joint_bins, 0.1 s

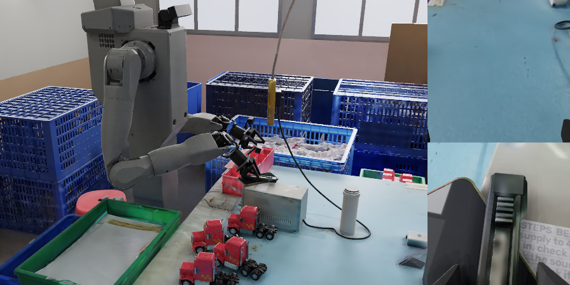R joints -1 -21 38 113 -49 -45 -47, 504 -26 179, 71 14 -69, 19 -98 0, 52. L joints -31 4 2 -125 5 26 -1, 445 242 223, 93 0 -37, 0 -100 0, 89. Camera 923 -1714 962, -32 88 -34, 94 34 0

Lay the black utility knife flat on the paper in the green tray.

128 128 128 127 128 128 128 140 128 128 128 128 128 128 128 254
